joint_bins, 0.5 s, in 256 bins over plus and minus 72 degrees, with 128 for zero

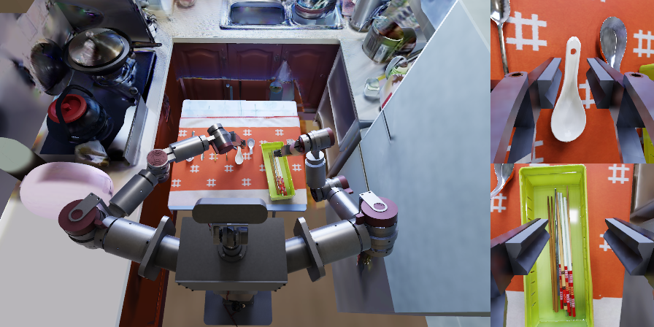R joints 150 -91 -91 -96 -2 130 11, 457 -225 131, 42 3 -91, 8 -100 1, 56. L joints 5 104 7 -29 -83 56 -66, 556 -3 37, 35 -25 -90, 1 -96 27, 27. Camera -200 -30 1222, 49 0 -87, 1 -100 1

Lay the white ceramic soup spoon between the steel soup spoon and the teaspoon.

127 125 131 127 123 127 124 247 119 92 120 62 143 143 102 247
